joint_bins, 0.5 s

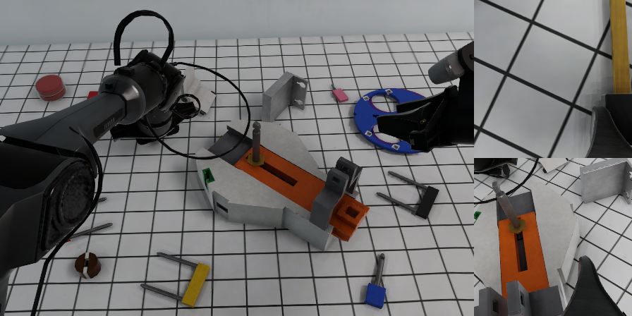R joints 0 92 -56 76 39 -90, 409 -153 180, 56 63 -53, 65 -74 -19, 41. L joints -18 138 -110 24 50 -55, 548 208 13, 43 21 -88, 42 -91 -1, 24. Camera 17 48 581, 64 1 -77, -1 -100 -2

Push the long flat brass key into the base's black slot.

128 128 128 128 128 128 104 131 104 148 118 128 142 0
